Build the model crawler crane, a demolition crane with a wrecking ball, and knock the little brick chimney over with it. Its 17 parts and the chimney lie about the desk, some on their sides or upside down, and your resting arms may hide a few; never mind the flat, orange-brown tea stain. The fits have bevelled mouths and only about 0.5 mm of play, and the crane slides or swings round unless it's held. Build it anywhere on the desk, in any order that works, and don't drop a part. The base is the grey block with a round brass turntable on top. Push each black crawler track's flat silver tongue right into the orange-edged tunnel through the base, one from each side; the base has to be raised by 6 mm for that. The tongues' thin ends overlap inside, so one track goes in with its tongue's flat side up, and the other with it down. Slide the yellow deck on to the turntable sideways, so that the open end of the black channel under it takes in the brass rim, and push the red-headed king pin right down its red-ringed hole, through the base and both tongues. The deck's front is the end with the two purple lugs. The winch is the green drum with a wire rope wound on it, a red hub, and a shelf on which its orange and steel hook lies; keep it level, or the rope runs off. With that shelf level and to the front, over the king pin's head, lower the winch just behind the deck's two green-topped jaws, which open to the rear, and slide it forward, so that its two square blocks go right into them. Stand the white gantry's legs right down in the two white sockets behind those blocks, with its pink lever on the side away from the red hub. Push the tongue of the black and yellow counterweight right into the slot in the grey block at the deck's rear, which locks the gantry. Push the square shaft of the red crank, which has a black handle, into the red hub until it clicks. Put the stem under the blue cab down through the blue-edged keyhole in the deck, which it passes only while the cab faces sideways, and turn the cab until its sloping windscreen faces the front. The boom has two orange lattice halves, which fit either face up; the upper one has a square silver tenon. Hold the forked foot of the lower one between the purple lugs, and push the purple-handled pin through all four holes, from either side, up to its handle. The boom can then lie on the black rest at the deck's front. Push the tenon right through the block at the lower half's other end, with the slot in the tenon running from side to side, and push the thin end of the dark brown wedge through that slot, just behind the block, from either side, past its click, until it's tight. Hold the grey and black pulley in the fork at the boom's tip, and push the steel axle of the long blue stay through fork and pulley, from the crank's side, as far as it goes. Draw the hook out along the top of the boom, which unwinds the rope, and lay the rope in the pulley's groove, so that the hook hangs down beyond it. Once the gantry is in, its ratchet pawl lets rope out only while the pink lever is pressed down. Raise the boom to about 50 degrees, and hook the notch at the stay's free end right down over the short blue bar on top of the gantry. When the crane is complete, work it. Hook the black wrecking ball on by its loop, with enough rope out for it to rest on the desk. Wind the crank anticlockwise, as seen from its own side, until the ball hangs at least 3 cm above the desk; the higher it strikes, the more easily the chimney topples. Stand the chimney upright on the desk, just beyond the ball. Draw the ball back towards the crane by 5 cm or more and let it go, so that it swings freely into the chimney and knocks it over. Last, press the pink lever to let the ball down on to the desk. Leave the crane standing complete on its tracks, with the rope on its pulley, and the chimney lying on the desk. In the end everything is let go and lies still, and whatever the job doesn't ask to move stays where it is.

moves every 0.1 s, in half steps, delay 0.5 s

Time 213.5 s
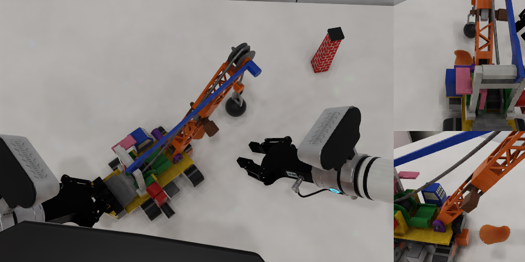C568 R518671304434567534560518578031e601575254 L462665291548579538564499423012e383589224

R412492477472510505500
R407502530480508504500
R439500532492502503500
R474496505
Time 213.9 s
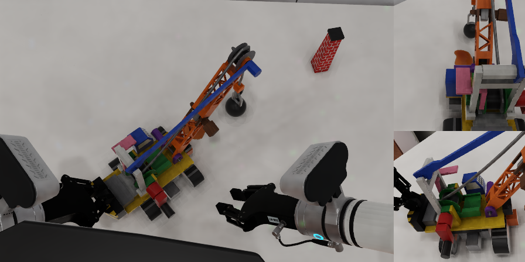C568 R507668284433570525565539566031e601575254 L462665291548579538564499423012e383589224

R498500496
hold
hold
hold
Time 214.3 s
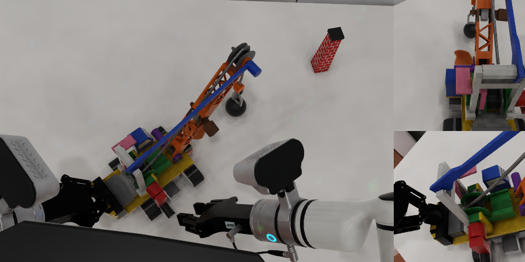C568 R492667284432571518567550556031e595578262 L462665291548579538564499423012e383589224

R488510500
R478520503
R478522505
R480516502
R484512502
R488510501
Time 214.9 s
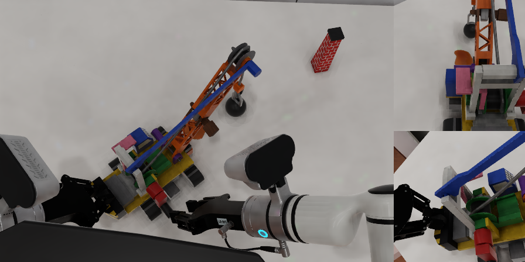C568 R491668284432571518566550556031e592579264 L462665291548579538564499423012e383589224

R490510503
R490510501
R492508501
R492508501
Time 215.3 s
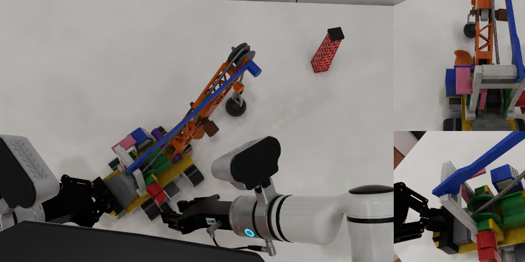C568 R487672285432571518566550555031e589583265 L462665291548579538564499423012e383589224

R494506503
R494502501498500502476
R498500500498500500476
R500500500500500500486
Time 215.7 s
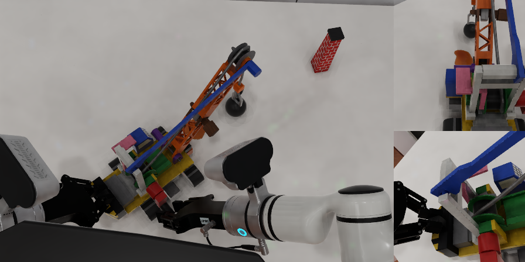C568 R486674285432571518566550555031e587585266 L462665291548579538564499423012e383589224

R500500500500500500493
R500500500500500500493
R500500500500500500493
hold
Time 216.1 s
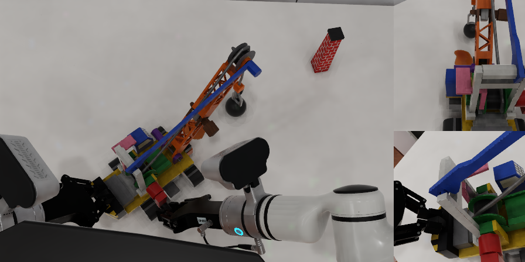C568 R485674286431571517566551555014e586585266 L462665291548579538564499423012e383589224

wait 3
R505500507
R512498515
R516496518
R516492518
R516488516
R514484514
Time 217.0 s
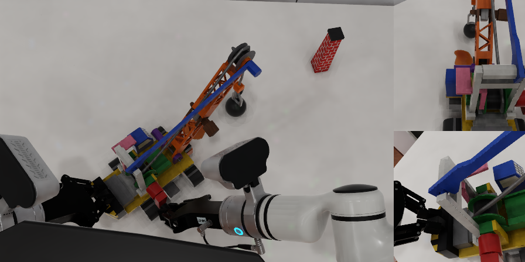C568 R485674286431571517566551555014e586584267 L462665291548579538564499423012e383589224

R512482513
R509480511
R505478507
R503476506
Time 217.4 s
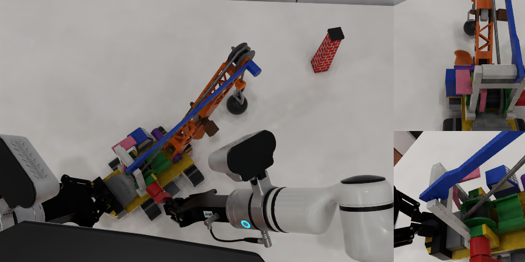C568 R488673288432571517566551555014e587581268 L462665291548579538564499423012e383589224

R498476502
R496476500
R494476499
R490476497
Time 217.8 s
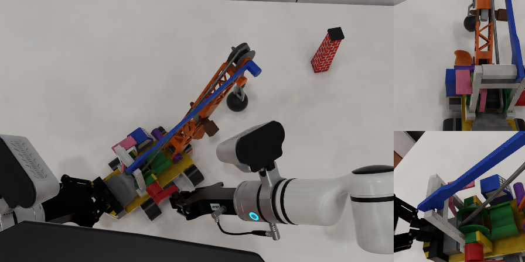C568 R490670290432571517567551555014e589577270 L462665291548579538564499423012e383589224

R487478494
R485480492
R482482488
R480486488
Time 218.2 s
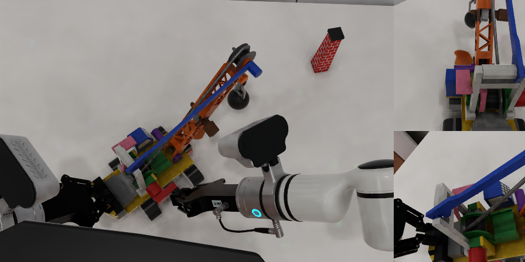C568 R490666290432571517567550555014e590575270 L462665291548579538564499423012e383589224

R480490486
R482494488
R485496490
R491498495
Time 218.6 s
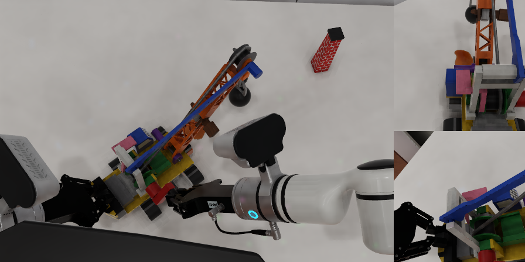C568 R488663289432571518567550555014e590574271 L462665291548579538564499423012e383589224

R492500497
R491502495
R489502493
R491502495
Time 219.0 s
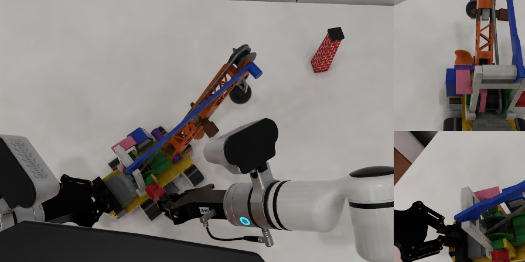C568 R485661286432571517566551555014e589576270 L462665291548579538564499423012e383589224

R496500499
hold
hold
hold
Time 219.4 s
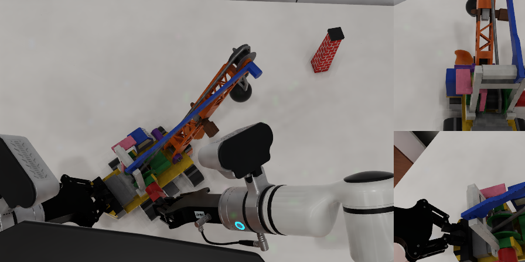C568 R484662285432571517566551555014e588578270 L462665291548579538564499423012e383589224

hold
hold
hold
hold
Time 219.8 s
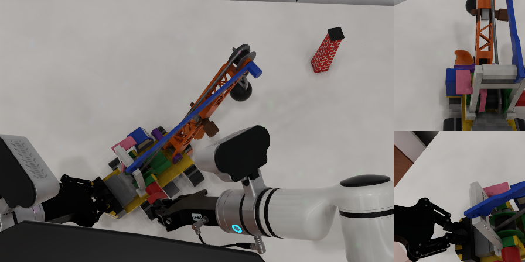C568 R483662284432571517566551555014e588579269 L462665291548579538564499423012e383589224

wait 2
R500500500500500500514
R500500500500500500512
R511490495500500500509
R523480491
R545478506502504498500
R563478522505508495500
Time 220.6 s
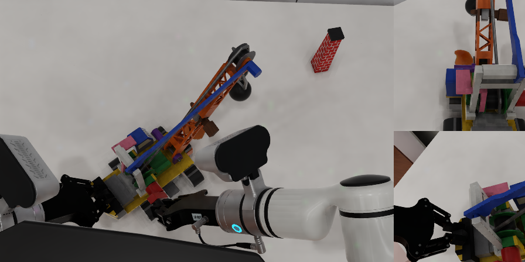C568 R483662285432571517566551555016e589578269 L462665291548579538564499423012e383589224

R583502552513514492512
R590522575519518490512
R597534581519520488508
R590530577519520490500
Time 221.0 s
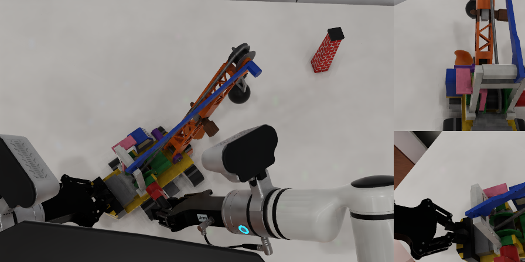C568 R486659284431571518566551555025e591576268 L462665291548579538564498423012e383589224

R590530577519520490500
R590532575517520490500
R586532574517520492500
R584532572519520492500
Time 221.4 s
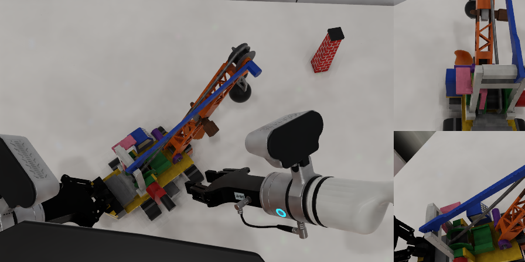C568 R503660299438571534575540553037e599573259 L462665291548579538564498423012e383589224

R583532570517520492500
R581532570517520490500e482542470
R580532573517518490500
R578530573519516492500
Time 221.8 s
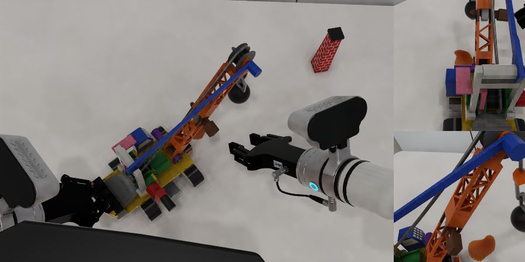C568 R522664317450568553585527546037e601578249 L462665291548579538564498423012e383589224

R577532571517518492500
R573538565515520492500
R569534570517518492500
R565538568517518494500
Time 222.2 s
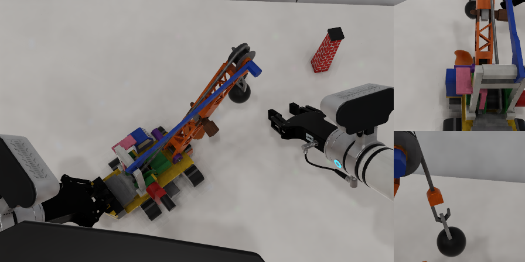C568 R540669334464562569592514536037e598587242 L462665291548579538564498423012e383589224

R522528533508508499500
R471522498
R482500502
hold
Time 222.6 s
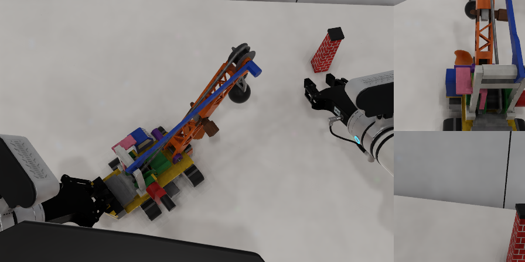C568 R560673352480553582597501523037e588598240 L462665291548579538564498423012e383589224

hold
hold
hold
R496506515
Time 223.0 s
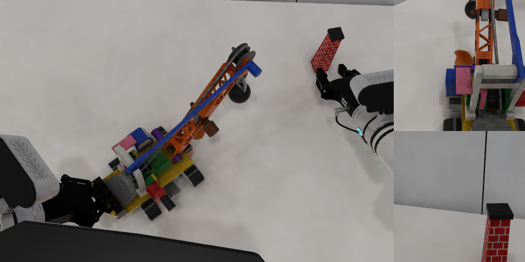C568 R563677356483550585598500519037e579605241 L462665291548579538564498423012e383589224

R493510525
R487506528
R487504524
R490504519
R492502513
R491502511
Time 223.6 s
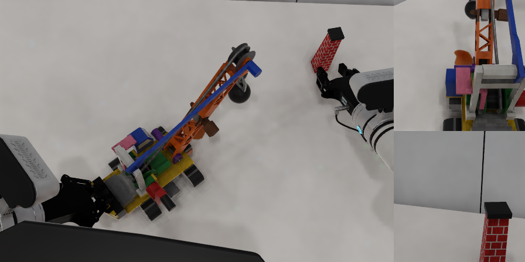C568 R564678358484550585598500519037e577605243 L462665291548579538564499423012e383589224

R496502513
R495504511
R493502511
R493502511
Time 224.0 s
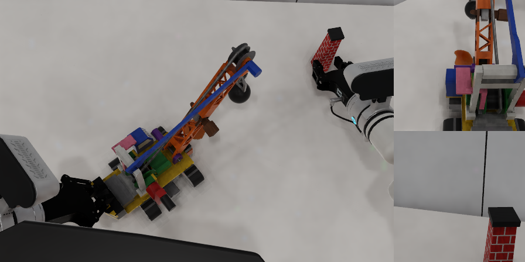C568 R562679362483550585598500519037e574605248 L462665291548579538564499423012e383589224

R495500507500498500478
R496498502500500500478
R500498500500500500486
R502500500500500500489
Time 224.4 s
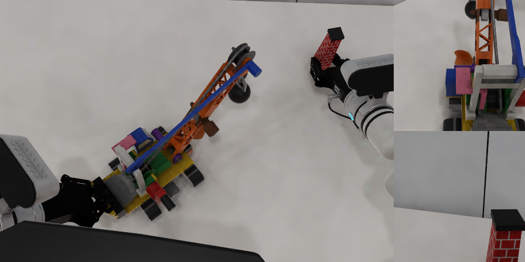C568 R562680364483550585598500519037e572605251 L462665291548579538564499423012e383589224

R502502500500500500489
R502500502502500500489
hold
R496500499
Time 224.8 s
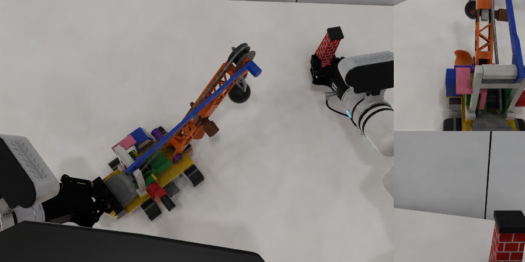C568 R561680365483550585598500520026e571605252 L462665291548579538564499423012e383589224

hold
hold
R504502500
hold
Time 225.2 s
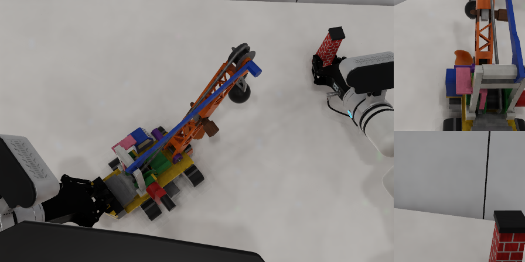C568 R561680365483550585598500520026e571605252 L462665291548579538564499423012e383589224

hold
hold
hold
hold
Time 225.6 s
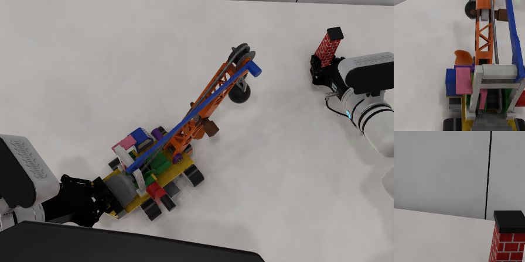C568 R561680365483550585598500520026e571605252 L462665291548579538564499423012e383589224

R498478500
R498458498
R469470478498482496490
R438496455495466495490
R415502450500458498490
R407504449500458500490
R398510444500458500490
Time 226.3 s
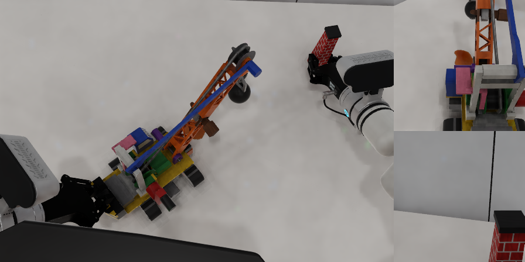C568 R558676365481549585598501521026e574604251 L462665291548579538564499423012e383589224

R397504448502456500490
R429514461500472500490
R461518477500490502490
R484522488
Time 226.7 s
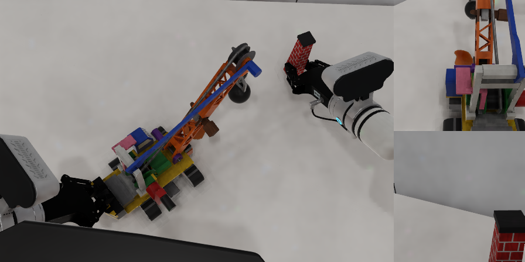C568 R540676355459551575588500548026e580601250 L462665291548579538564499423012e383589224

R491520489
R498510496
hold
hold
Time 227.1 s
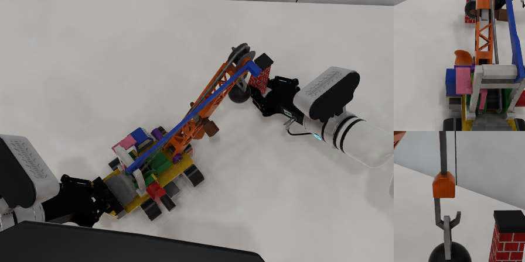C568 R526678347445550566577499564026e579602251 L462665291548579538564499423012e383589224

hold
hold
R500502500
R500504500
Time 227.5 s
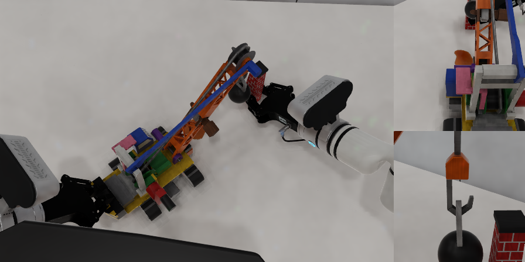C568 R525680346444550566577500564026e576603251 L462665291548579538564499423012e383589224

R500504500500500498514
R500504498500500498513
R502502498500500500510
R504502498
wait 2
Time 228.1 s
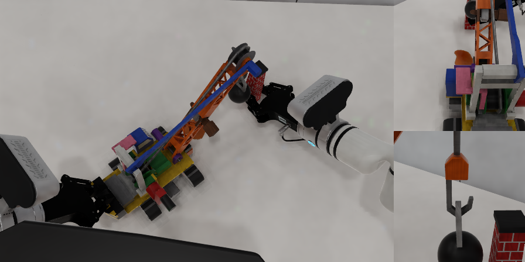C568 R524681346444550566577500564027e576603251 L462665291548579538564499423012e383589224

hold
R509498489
R518492480
R542488465
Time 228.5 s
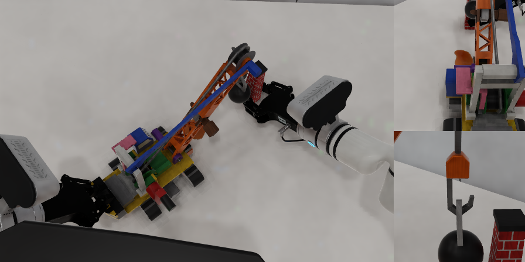C568 R525681346444550566577500564038e577603250 L462665291548579538564499423012e383589224

R559484454
R587478467502500500482
R605470485504500501482
R579440486513498510488
R537414473520494518500
R476420467521494522500
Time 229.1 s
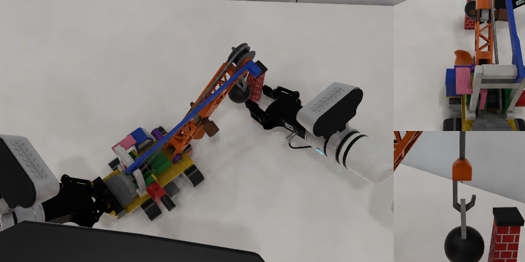C568 R530678340444550566577501564038e582601245 L462665291548579538564499423012e383589224

R436434470520496518500
R398466474512496515500
R393492485505500507500
R433502492
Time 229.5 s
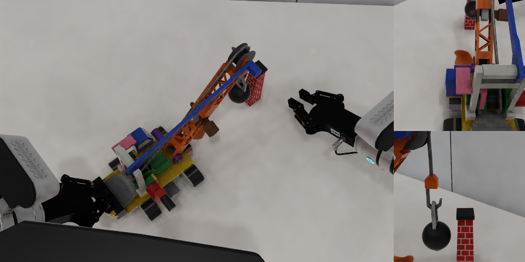C568 R544666336439539569575500566021e588599238 L462665291548579538564499423012e383589224

R478498499e498502500
R504502501e507496505
R504498503
hold
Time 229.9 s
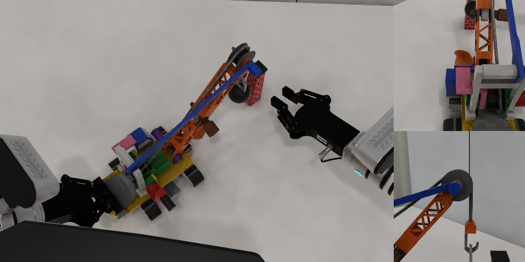C568 R527658331434527571573500568021e586601231 L462665291548579538564499423012e383589224

hold
hold
hold
R491506511502502500500
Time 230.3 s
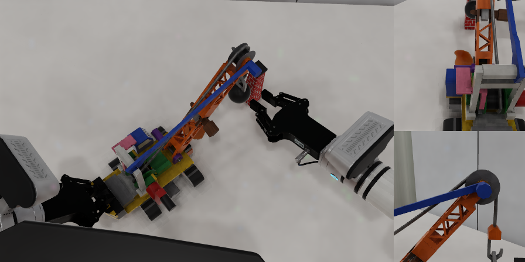C568 R524657331434526571573500568021e584603230 L462665291548579538564499423012e383589224

R482508520502504500500
R474506521500506502500
R480504519
R486506514
R489504511
R489502509
R489502509
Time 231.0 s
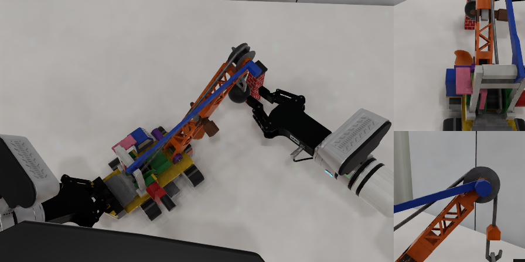C568 R522659334436526573575500566021e582604231 L462665291548579538564499423012e383589224

R491502509
R491502509
R493502509
R495500505502500500480
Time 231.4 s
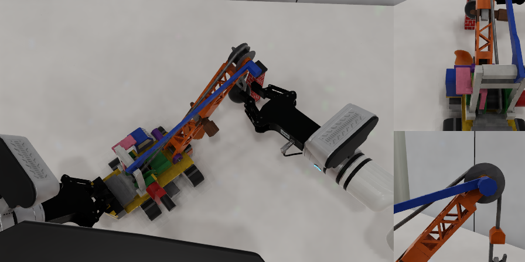C568 R519660336437526573575500566021e580605233 L462665291548579538564499423012e383589224

R498500502502500500480
R498500500500500500490
hold
hold
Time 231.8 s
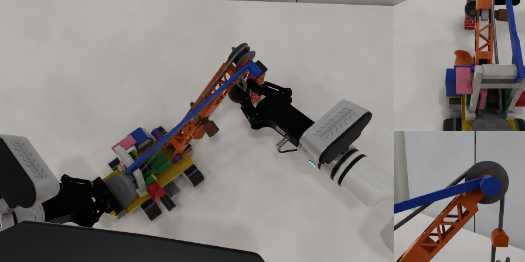C568 R518660338437526573575500566021e579606234 L462665291548579538564499423012e383589224

hold
hold
hold
hold
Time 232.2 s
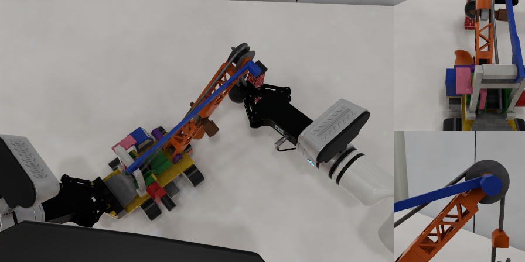C568 R518660338437525573576499565004e578606235 L462665291548579538564499423012e383589224

hold
R491498491491500511497
R480498482482500520497
R477496481481500525497
R480494482481500525497
R478492483481500525497
R478490483481500523497
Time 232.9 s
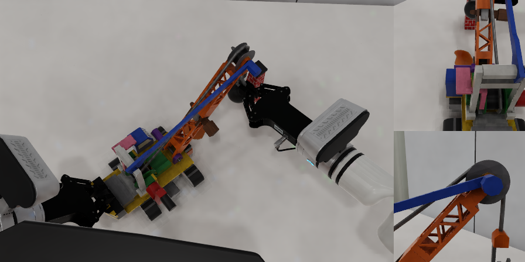C568 R517660337436525573576504565004e578606235 L462665291548579538564499423012e383589224

R477488481479500525497
R480486482479500525497
R489490491490500513497
R496496499
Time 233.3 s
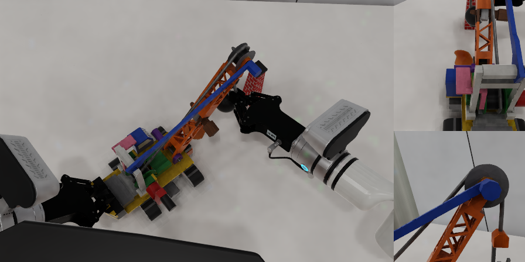C568 R512659333432524569573527563004e580605235 L462665291548579538564499423012e383589224

hold
hold
hold
hold
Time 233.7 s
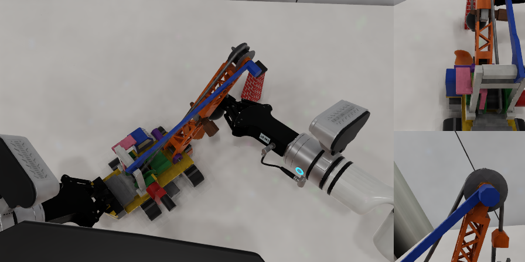C568 R508657330428522566567546558004e581605235 L462665291548579538564498423012e383589224

R500498500500500500514
R500498500500500500505
hold
hold
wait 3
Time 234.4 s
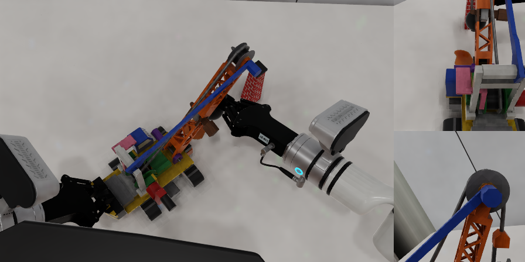C568 R508657330428522566567546558008e581605235 L462665291548579538564498423012e383589224

R522494479
R543488460
R553490453
R551490457
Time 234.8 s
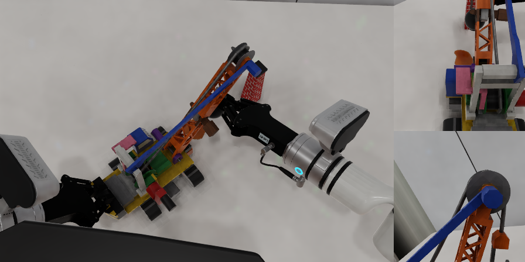C568 R508657330428522566567546558008e582604234 L462665291548579538564498423012e383589224

R533494472
R518498486
R505496493
hold
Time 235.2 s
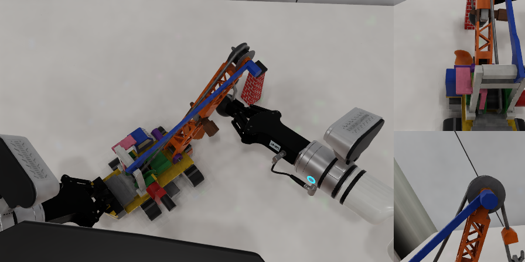C568 R514655324428522566567546558008e585602230 L462665291548579538564498423012e383589224

hold
hold
L500500500500500500514
L500500500500500500512
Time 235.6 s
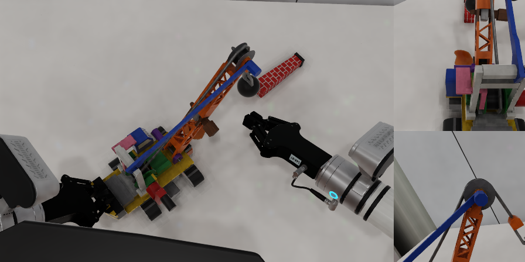C568 R519654320428522566567546558008e588600226 L462665291548579538564498423012e383589224

L500500500500500500510
hold
hold
hold
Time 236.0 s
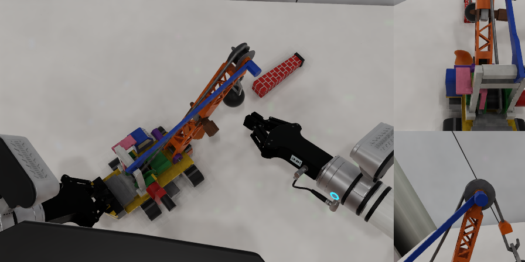C568 R519654320428522566567546558008e588600226 L462665291548579538564498423013e383589224

hold
L496484497
L491466493
L487436496492498499500
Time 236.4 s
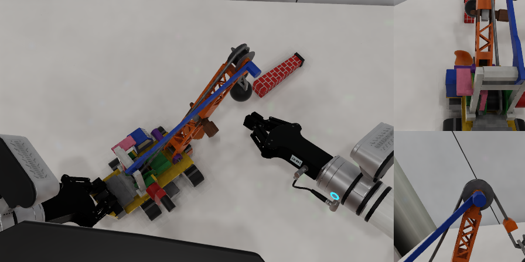C568 R519654320428522566567546558008e588600226 L462665291548579538564498423023e383589224

L488414498482498498500
L504414520469482508477e487432639
L512426535456464520477e533440697
L528432561461454527488
